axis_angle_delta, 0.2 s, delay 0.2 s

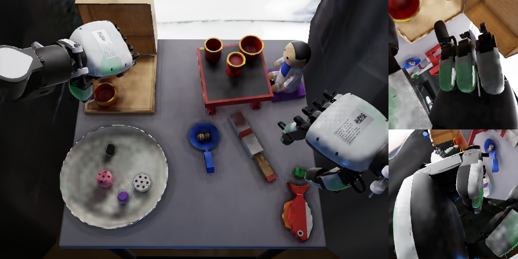R 364 -173 129, -20 69 -69, -76 -55 -33, 50, tips 36 107 76, 38 33 83, 11 74 12, 24 73 -4, 37 72 -19. L 539 171 60, -24 -23 -94, 69 -73 0, 55, tips 49 -114 62, 49 -34 66, 29 -76 1, 46 -71 -7, 57 -73 -27. Camera 149 0 702, 41 0 -91, 0 -100 0

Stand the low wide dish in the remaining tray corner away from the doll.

right position: 0.0 0.0 0.0; rotation: -0.09 0.97 0.23 0.1; gripper: 5.5; thumb: 0.0 -0.1 0.0; index: 0.0 0.0 0.0
left position: -0.2 0.6 -0.7; rotation: 0.02 0.00 1.00 1.1; gripper: 6.1; thumb: 0.0 0.1 0.0; index: 0.0 -0.1 0.0
